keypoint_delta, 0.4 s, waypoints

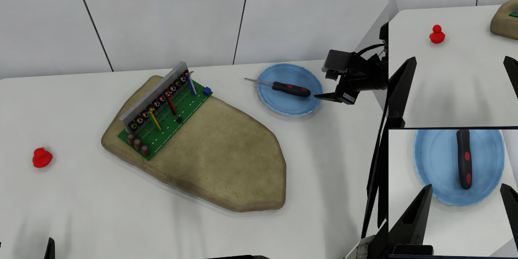R 323 503 410, -40 77 50, 31 -39 86, 74. L -330 543 36, -9 5 99, 100 4 8, 97. Camera 646, 0 88 48, 100 0 0

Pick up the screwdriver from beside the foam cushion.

R519557548497500475475513477
